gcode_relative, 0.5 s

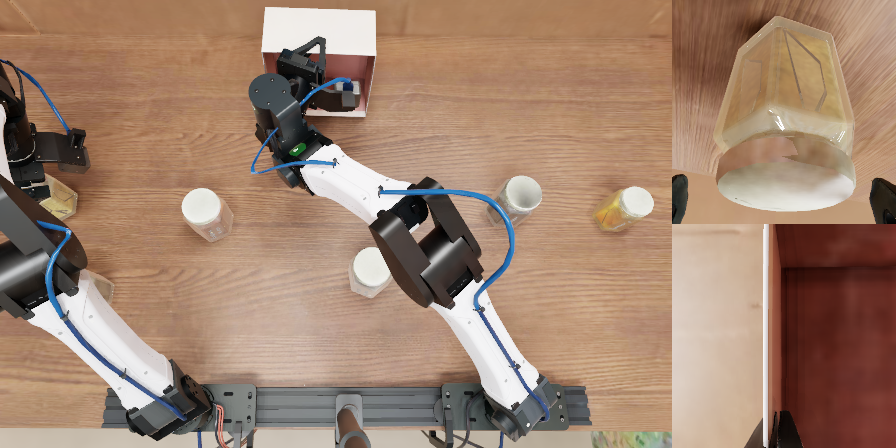R 569 52 201, 94 -35 1, 1 1 -100, 3. L 362 551 108, -15 40 -90, -93 -37 -1, 89. Camera 63 35 791, 31 -2 -95, 0 -100 2

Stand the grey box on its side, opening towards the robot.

T1 G91 G1 X-0.6 Y0.2 Z0.4 A0.0 B-0.1 C-0.1 S42.2
T2 G91 G1 X0.2 Y-0.2 Z-1.0 A0.0 B0.0 C0.0 S88.1
